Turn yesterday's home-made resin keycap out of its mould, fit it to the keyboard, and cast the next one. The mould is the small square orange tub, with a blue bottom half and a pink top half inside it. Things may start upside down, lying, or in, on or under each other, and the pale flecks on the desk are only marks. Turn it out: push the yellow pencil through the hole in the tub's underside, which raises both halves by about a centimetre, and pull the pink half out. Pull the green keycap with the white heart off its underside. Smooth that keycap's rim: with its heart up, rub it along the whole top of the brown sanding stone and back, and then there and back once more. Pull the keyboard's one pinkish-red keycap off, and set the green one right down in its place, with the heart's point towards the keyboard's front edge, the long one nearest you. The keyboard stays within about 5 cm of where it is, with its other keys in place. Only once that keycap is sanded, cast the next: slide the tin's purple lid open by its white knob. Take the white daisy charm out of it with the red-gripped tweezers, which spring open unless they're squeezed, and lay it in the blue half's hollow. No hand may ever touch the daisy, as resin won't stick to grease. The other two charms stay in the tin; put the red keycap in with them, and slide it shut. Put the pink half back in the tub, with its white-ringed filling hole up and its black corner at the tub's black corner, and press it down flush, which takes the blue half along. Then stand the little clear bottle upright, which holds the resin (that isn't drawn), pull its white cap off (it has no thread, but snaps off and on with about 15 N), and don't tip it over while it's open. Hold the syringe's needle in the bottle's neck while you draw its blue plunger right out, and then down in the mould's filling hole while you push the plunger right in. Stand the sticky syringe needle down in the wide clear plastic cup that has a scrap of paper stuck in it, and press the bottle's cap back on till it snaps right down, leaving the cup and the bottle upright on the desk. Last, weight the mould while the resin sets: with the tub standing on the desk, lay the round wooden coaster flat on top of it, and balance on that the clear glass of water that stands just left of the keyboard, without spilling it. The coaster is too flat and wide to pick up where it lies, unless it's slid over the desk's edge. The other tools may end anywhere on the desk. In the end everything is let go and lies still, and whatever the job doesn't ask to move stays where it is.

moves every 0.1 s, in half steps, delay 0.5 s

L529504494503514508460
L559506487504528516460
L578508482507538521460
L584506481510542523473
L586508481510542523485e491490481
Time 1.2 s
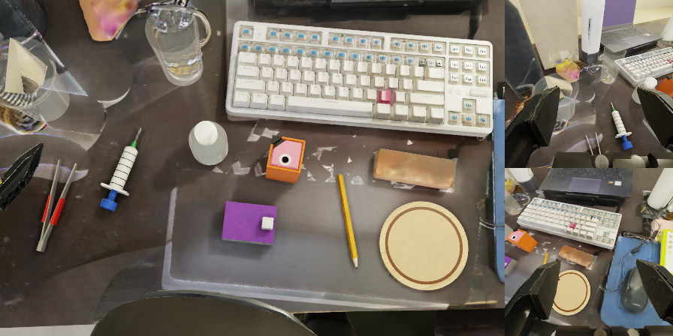C576 R573632277479559578597505523080e569625210 L436635296548529583587495451080e437644226

L586508481508542523495e483486484
L588506481509544521500
L590502480509544519500
L586506479509542521500
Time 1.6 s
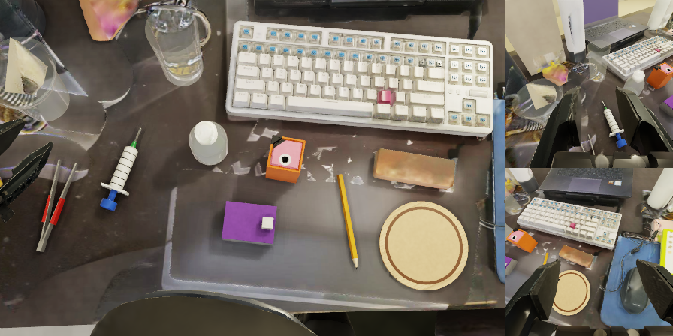C576 R573632277479559578597505523080e569625210 L445636294557531576579503439030e437644225

L582508481510540523500
L582510481509540521500
L580512480507540521500e475484536
L578514480507540521500e474482542
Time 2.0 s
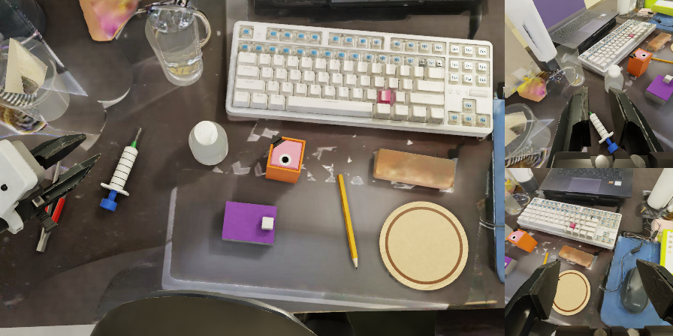C576 R573632277479559578597505523080e569625210 L459638290570537561560516422020e435642223

L576514480507540521500
L574516481507540519500
L570520479505540521500
L564522480505538521500
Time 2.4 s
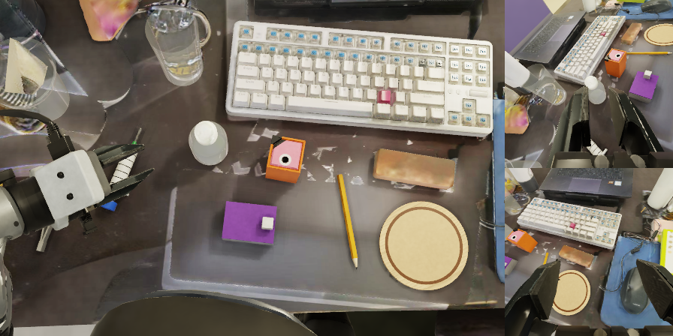C576 R573632277479559578597505523080e569625210 L472639288577543547539525412020e433641226

L562524482506538523500
L558528483506538523500
L556530483506538523500
L552532482504536524500
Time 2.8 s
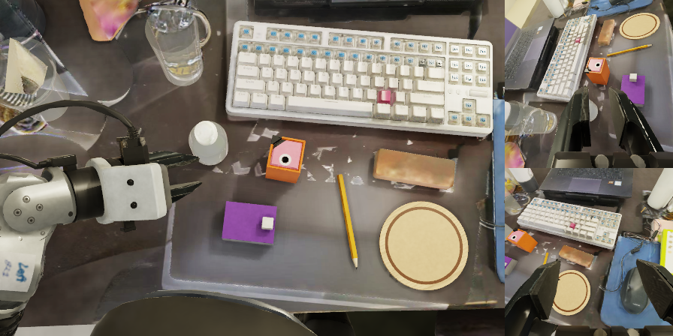C576 R573632277479559578597505523080e569625210 L485641285581552529513533407020e429638235

L552530484504538524500
L550532484506538523500
L548532485506538523500
L547532487508538523500
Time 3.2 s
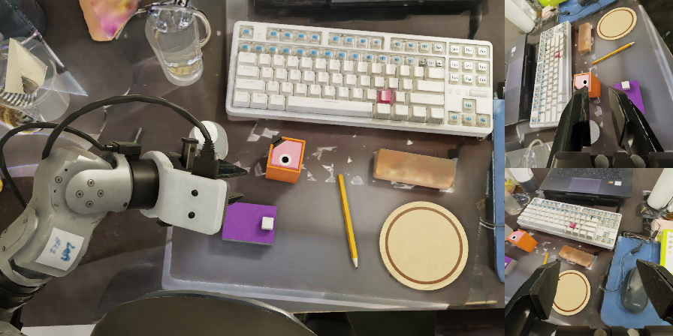C576 R573632277479559578597505523080e569625210 L498644281578562510481539410020e431635250

L545530489508538523500
L543530491507540521500
L541530492507540521500
L541530492509538521500
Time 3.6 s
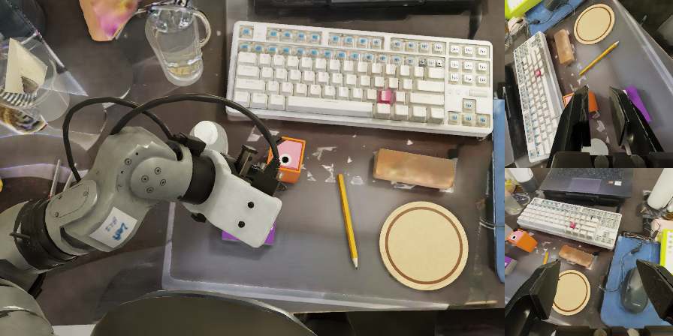C576 R573632277479559578597505523080e569625210 L508649278569572495455537419020e438633261

L540528494510538523500e562466537
L541528492509540521500e566462534
L539528492507540521500
L529518492502526512500
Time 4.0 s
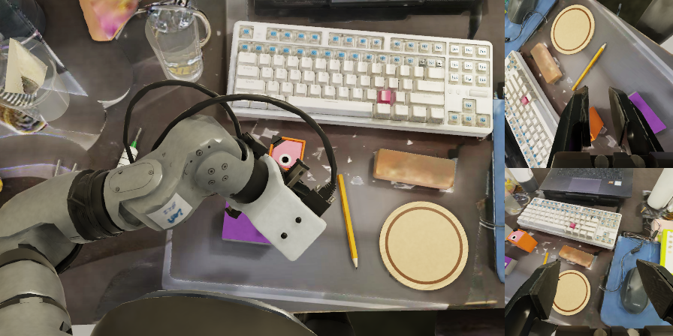C576 R573632277479559578597505523080e569625210 L516655275556581482432532434020e448630269

L524512496504522512500
L526508498505522509500
L530508499506522511500
L521502503505514505500e534470509
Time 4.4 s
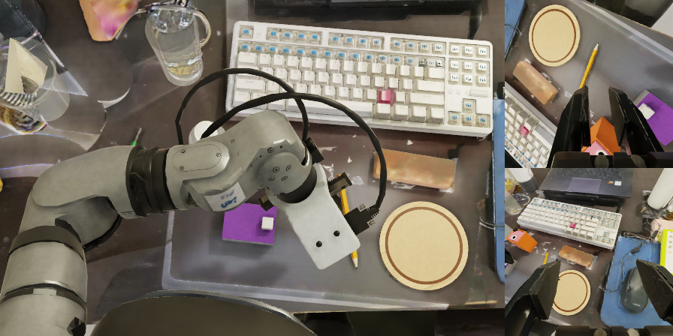C576 R573632277479559578597505523080e569625210 L522661273538589475414524454020e458626275

L515500506505510505500e528470508
L518498499501512504500
L520500499501512504500
L520498501503512504500
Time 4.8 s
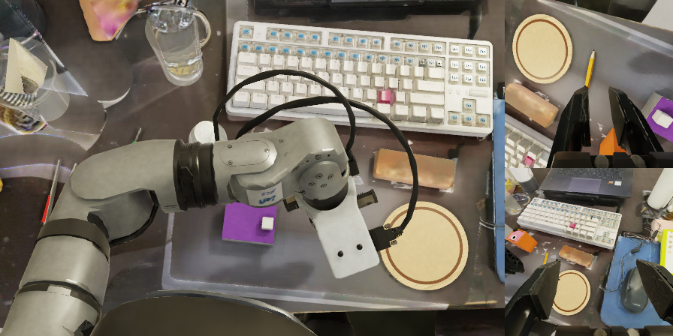C576 R573632277479559578597505523080e569625210 L526665271528592472407518467020e466624276

L518496501503512504500
L520496501503512504500
L515494504502508502500
L511490506e514480502
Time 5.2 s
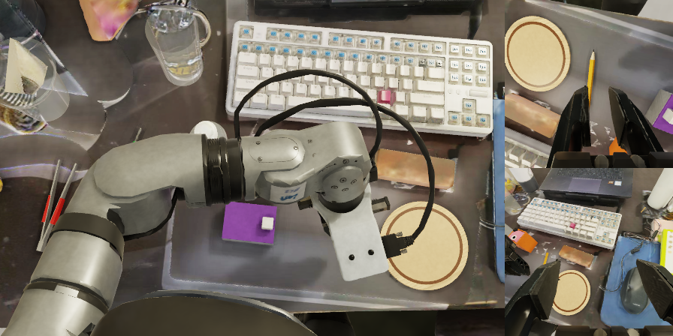C576 R573632277479559578597505523080e569625210 L528668271519594472404512477020e473620276

L511488504e507480505
L510486502
L510488500
L512486502
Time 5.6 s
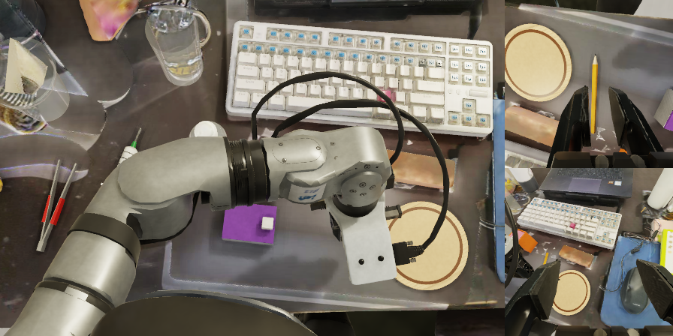C576 R573632277479559578597505523080e569625210 L530669270514595471402509484020e477620275

L510486502
L511486504
L510486502
L510486502
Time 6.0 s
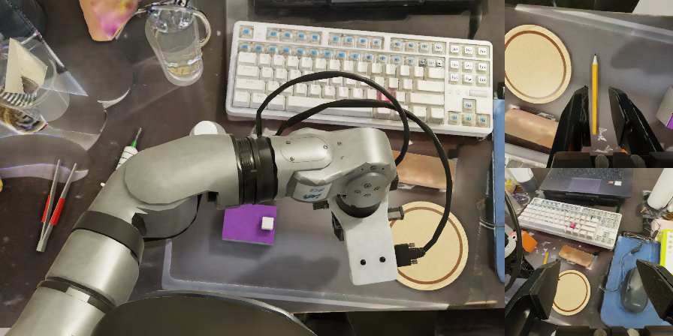C576 R573632277479559578597505523080e569625210 L531670270512595471401508486020e479618275

L512486502
L512484502
L511486504
L511486504
L510486502
L511486504
L510486502
L510484502
L510484502
L512486502
L512486502
L511486504
L510486502
L510486502
L510484502
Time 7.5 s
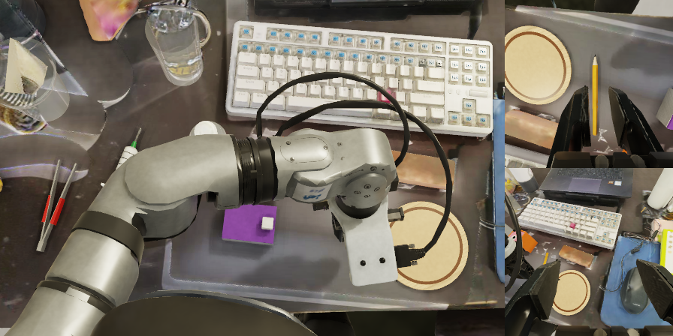C576 R573632277479559578597505523080e569625210 L531670269512595471401508487020e479618275

L512484502
L512486502
L510486502
L510496502
L510506500
L509512503
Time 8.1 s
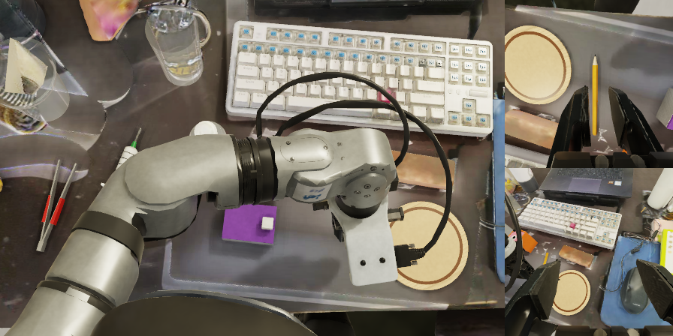C576 R573632277479559578597505523080e569625210 L531670269512595471401508487020e479618275

L509514503
L509512503
L509512503
L511508504
L511506504
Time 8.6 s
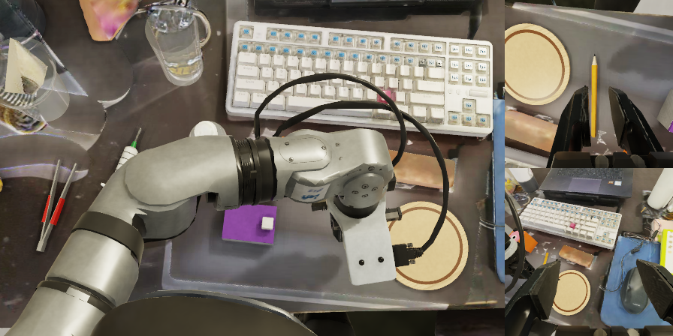C576 R573632277479559578597505523080e569625210 L530671269512595470401508485020e479619275

L509504507
L509504505
L511504504
L511504504
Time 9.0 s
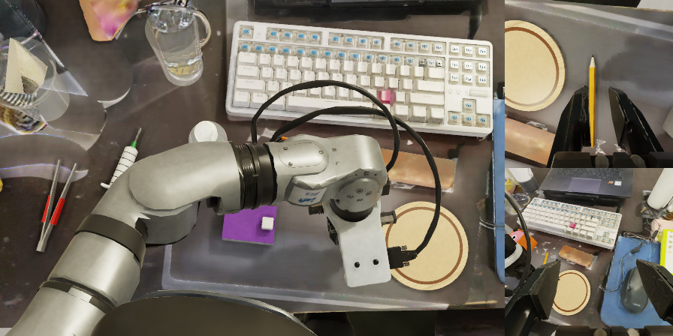C576 R573632277479559578597505523080e569625210 L530675269512595470401508485020e479621274

L511504504
L511504504
L511500504
L511494504
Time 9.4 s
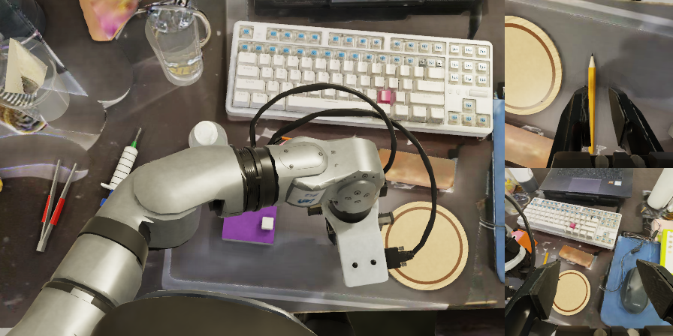C576 R573632277479559578597505523080e569625210 L530678269512595470401508485020e480622273

L509494505
L509494505
L509494505
L509494505
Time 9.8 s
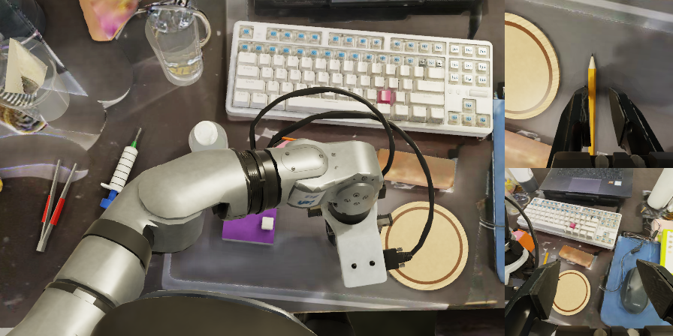C576 R573632277479559578597505523080e569625210 L530680269512595470401508486020e481622272

L509494505
L509496505
L509496505
L509494505
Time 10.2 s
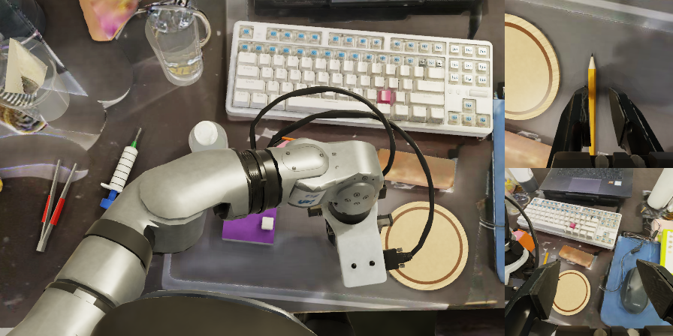C576 R573632277479559578597505523080e569625210 L530680269512595470401508486020e481622272

L507494503
L507496503
R500500500500500500460 L507494503502500498479
R500500500500500500460 L507494503500500498479
R500500500500500500460 L507494503500500498492
R500500500500500500467 L507494503500500498493
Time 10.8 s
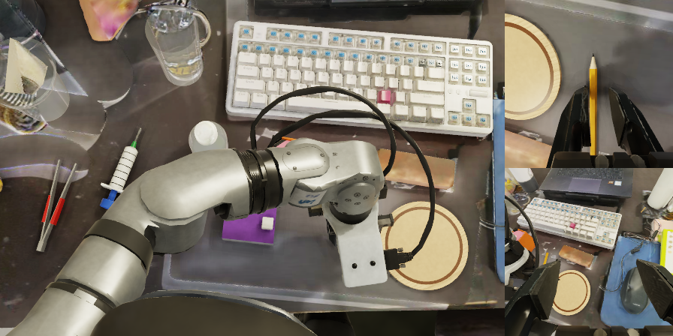C576 R573632277479559578597505523080e569625210 L531680269512595470401509486020e481622272

R500500500500500500479 L505494503502498500493
R500500500500500500492 L505494503502498500493
L505494503
L505494503
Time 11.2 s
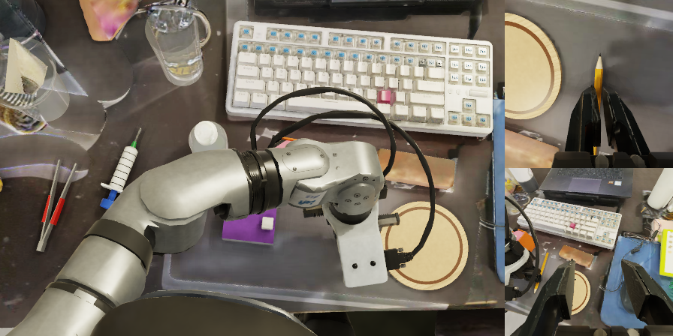C576 R573632277479559578597505523042e569625210 L531680269513595471401509486007e481622272

L505494503
L505494503
L505494503
L503464504500498498493
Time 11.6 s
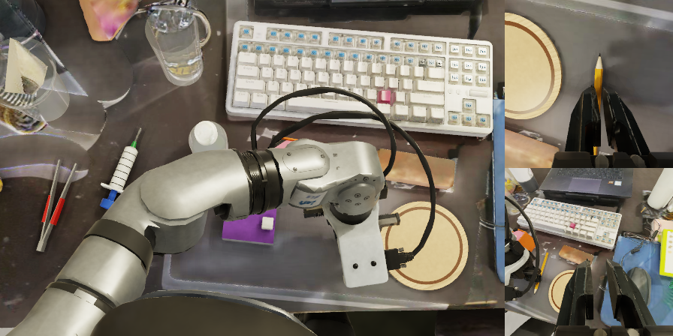C576 R573632277479559578597505523015e569625210 L531680269513595471401509486007e481622272

L501434504
L504412497497498494494
L505436495495496495493
L497436494493492491493
L486428504490484489494
L479412507490480487494
L491434497492488489494
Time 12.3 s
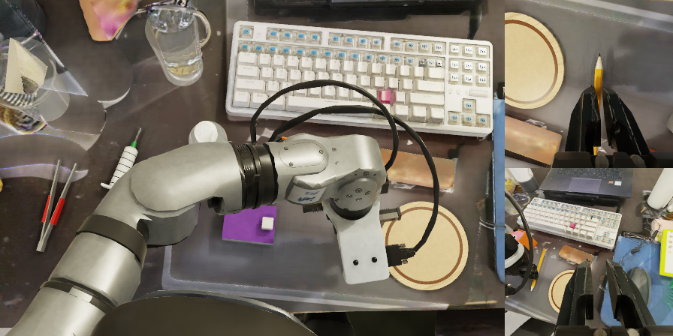C576 R573632277479559578597505523015e569625210 L530675271513595472401509485007e479620274

L486436500490484485494
Re503492491 L477432506487478482494e439470513
Re502490490 L477438508489478483494e445470510
L476450502487478482494
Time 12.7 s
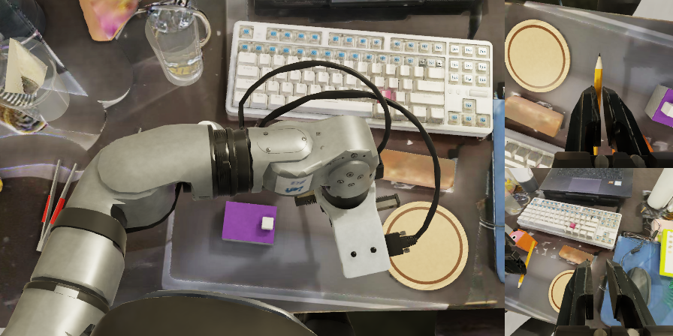C576 R573632277479559578597505523015e569625210 L528666271516594471403511480007e474617277

R502494502 L474456502485474478494
R502496502 L462460514482466476494
R504496501 L463464512484466476494
R494508527496504499500 L469472511487472478494
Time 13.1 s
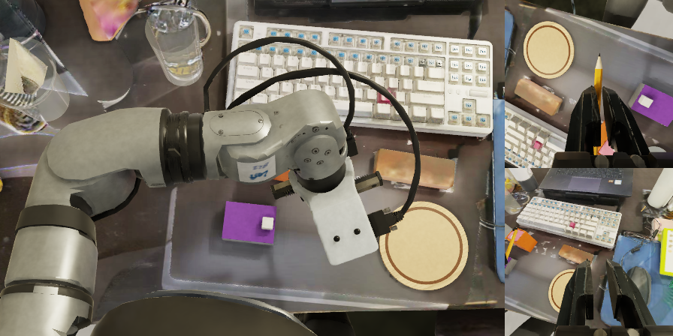C576 R572633277479560577597505523015e569625209 L522654273528591469407516466007e463614280

R482520551491508497500 L477478508489476479494
R471534565486510500500 L481480509491480481494
R480534543486508500500 L489482508494486485494
R478538544484508500500 L487482508496486484494
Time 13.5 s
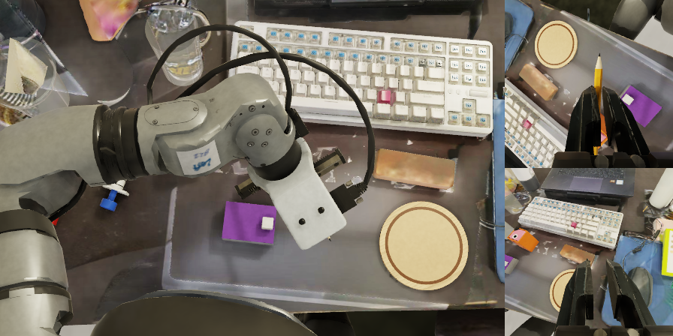C576 R572633277478560577597505523015e569624209 L517650274540585466415520451007e452612279

R480538552484510498500e504490550 L483484511494484485494
R463538564484508500500 L475484512491480483494
R468532545486504502500 L487482508496486484494
R466536544484506502500 L485482510496484484494
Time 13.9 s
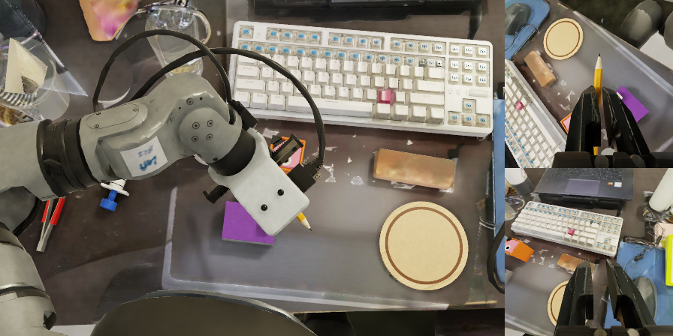C576 R569634286482562577598505520015e570626219 L510648276554578468428523434007e440615274

R465540548482508501500 L483484511494482485494
R452544558480508501500 L474486514491478483494
R466536542486506500500 L483484511496486486494
R463540534484508498500 L485480510496486486494
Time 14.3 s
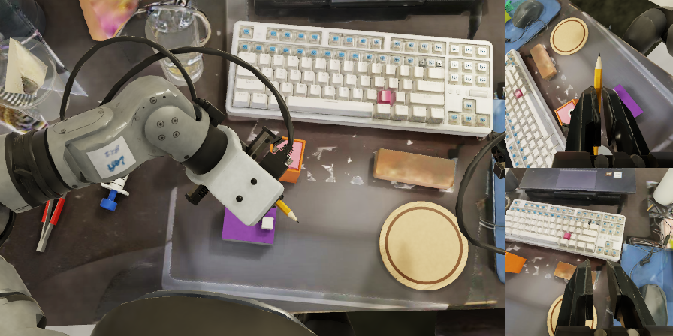C576 R566639294488567573599504513015e570626228 L506648277561573470436523427007e435615271

R459540537483512496500 L482482513494484485494
R440546544480512499500 L474486514491478483494
R460534528483508496500 L484484513496484484494
R459538522483508496500e469498533 L484482515496484486494
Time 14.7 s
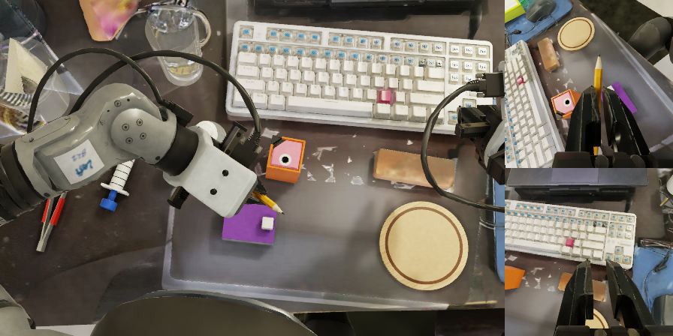C576 R560646304491574566600505507015e566626239 L501648279570567474448523418007e429615265

R457538523483510494500e467496533 L480482515496482484494
R434544530481512497500 L472486516492478485494
R447532522486508498500 L482484515496484486494
R474512514493504497500 L477482520494478485494e484498472
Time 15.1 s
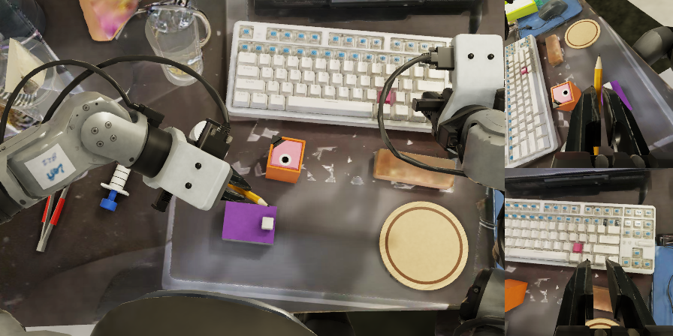C576 R554653310496580560600504500015e560628248 L498648279575562477456522413007e425615261

R495496509 L465484522491470481494
R490488512e515486504 L451484526487464478494
R490486512e517484504 L454474531490464475494
R483486511504496501500 L458474529490466475494
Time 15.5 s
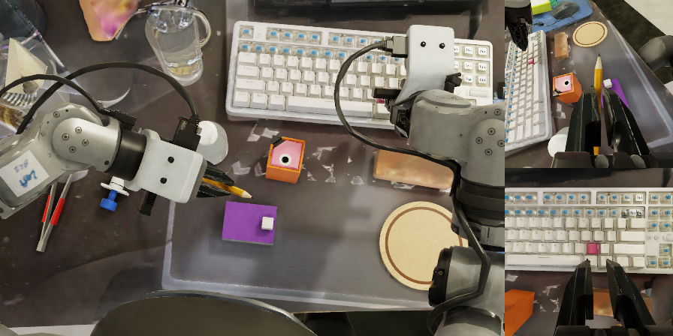C576 R544662313502587548600502492015e552628254 L493647281582555484468519407007e421613256

R481486511504496501500 L464474528493470479494
R488486512 L471476525495476483494
R488486512504496501500 L483480519498484488494
R488486512504496501500e511486504 L482484517499486492494
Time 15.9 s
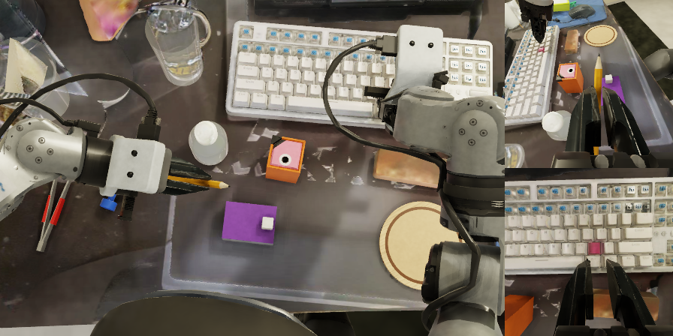C576 R545665313506589546599499489015e551628255 L486648283588547494486512402007e418612250

R490484512504496501500e513486504 L482486515499488492494
R487484510504496501500 L480486515499486492494
R483486511505496503500 L482486515499486492494
R490486512506496501500 L482486513499486492494
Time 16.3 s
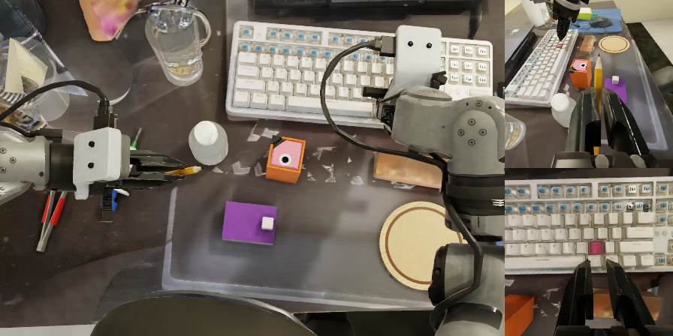C576 R544665313505589545599499489015e553627255 L480646286593537505504506400007e416609246

R490486512506498501500 L482486515499486492494
R492484511 L486488512499490494494
R491484509 L492488511502494498494
R489486510e505490505 L495490509
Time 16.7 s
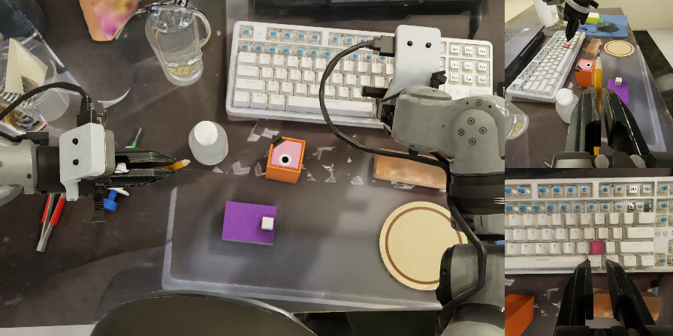C576 R544665313505589545599500490015e554626255 L478645287593534511511503401007e416608245

R489486510504496501500e505490505 L497492507
R489484510504496501500 L497492505
R486484512504494501500 L497492505
R488484512506496501500 L497492505
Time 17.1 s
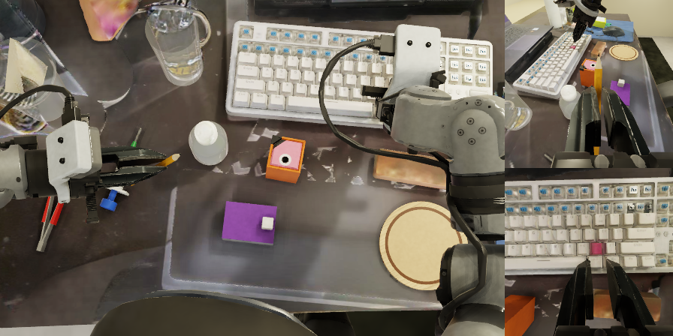C576 R544665314505589545599500489015e554626255 L476645288594531516516500401007e416607244

R490484512504496501500 L499492506
R492484511 L499492506
R491486509 L499492504
R491486509 L499492504
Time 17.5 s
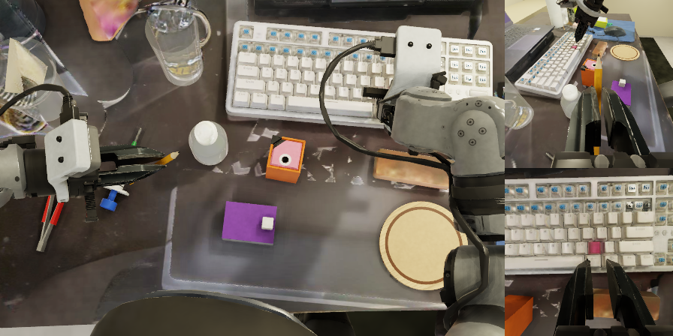C576 R544665313506589545599499489015e555626255 L475645288594531516517500401007e416607244

R491486509506498501500 L499492504
R491486509 L497492505
R492484511506496501500 L497492507
R490482514506496501500 L497492507
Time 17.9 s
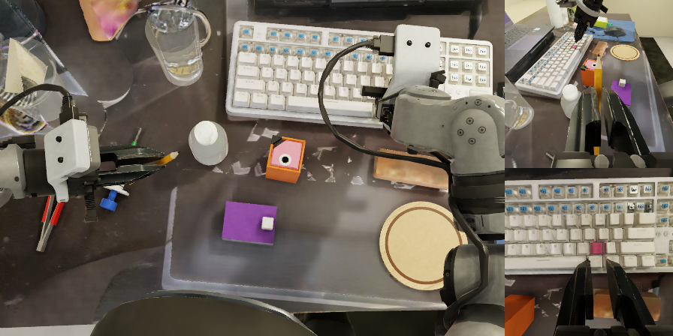C576 R544665313505589545599500490015e555625255 L475645288594531516517500401007e416607244

R490482512506496499500 L497492507
R492482511506496499500 L497492507
R490482512506496499500 L497492507
R488482512506496501500 L499494504
R488482512506496501500 L499496504
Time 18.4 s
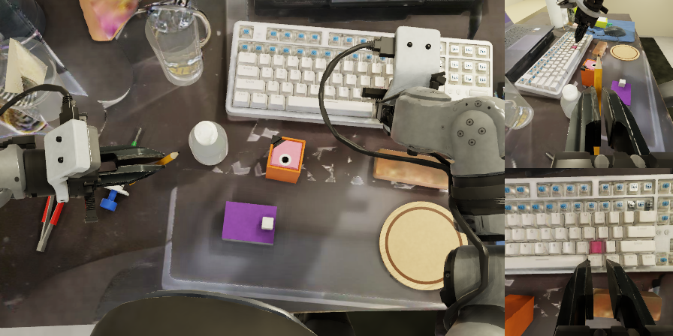C576 R544665313505589545599500489015e555626255 L475645288594531516517500401007e416606244

R488482512506496501500 L498496502
R488482512506496501500 L498496502
R488482512506496501500 L498496502
R488482512506496501500 L498496502
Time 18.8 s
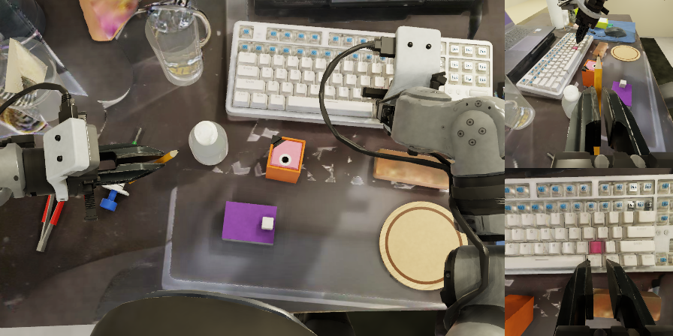C576 R544665313505589545599500489015e555626255 L475644288594531517518501402007e416606244

R488482512506496501500 L498496502
R489484510504496501500 L498496502
R491490507 L498496502
R495496505
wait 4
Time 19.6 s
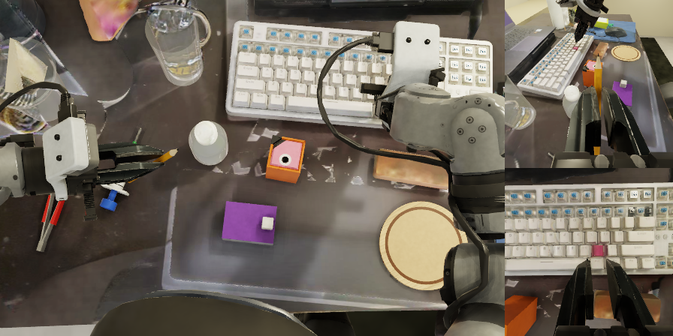C576 R543664314505588547600500490015e555625255 L475644289594531517518501402007e416606244

hold
hold
hold
hold
hold
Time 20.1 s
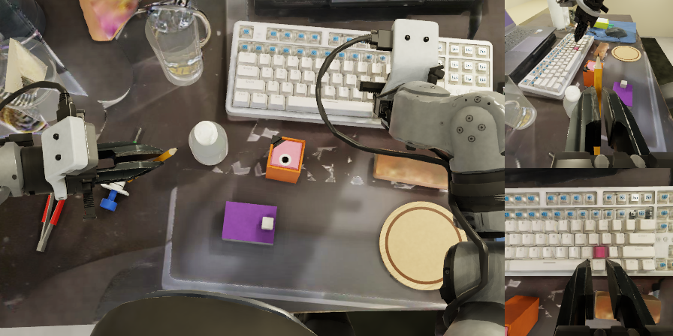C576 R543663315504588547600500491015e555625255 L475644289594531517518501402007e415606244

R500506502
R503512506
R503516508
R505516509
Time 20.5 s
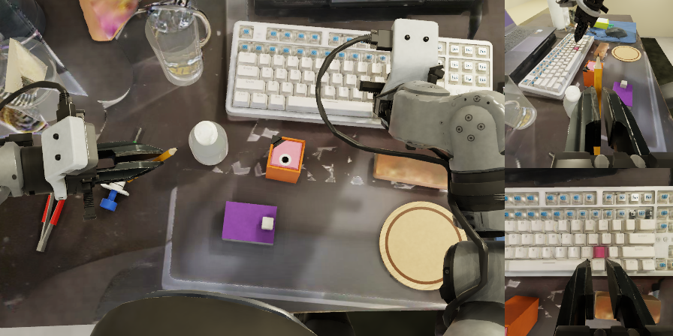C576 R543663315505588547600500491015e554625256 L475644289594531517518501402007e415606244

R505516509
R505516509
R505512505
R503512506
R503512508
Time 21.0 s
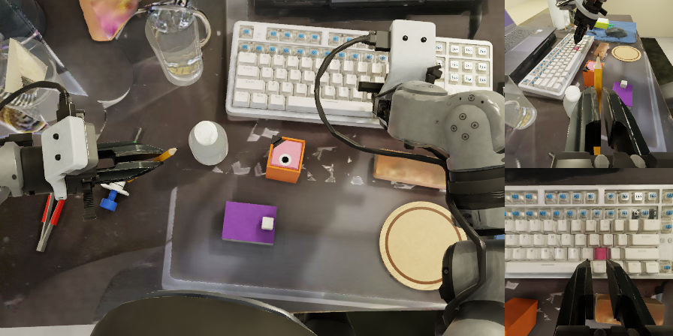C576 R543665316504588547600500491015e554625256 L475644289594531517518501402007e415606244

R503512506
R503506504
hold
hold
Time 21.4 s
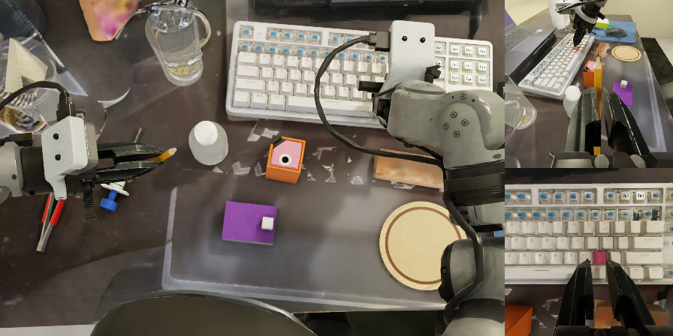C576 R543668317504588547600500491015e554624256 L475644289594531517518501402007e415606244

hold
hold
hold
hold
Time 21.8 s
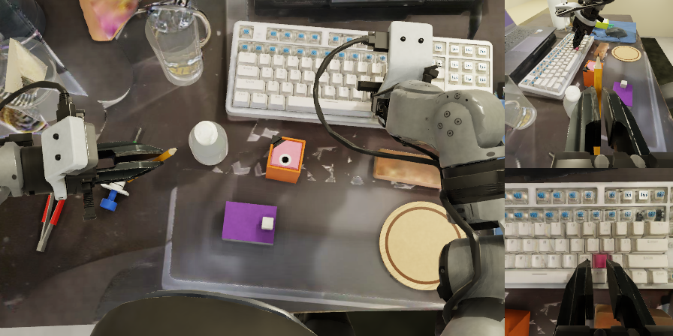C576 R543669317504588547600500491015e554624257 L475644289594531517518501402007e415606244

hold
R504506499
R506510499
R506512499
R506512497
R507516491
R506520485494502499500
R502516490
R502512490
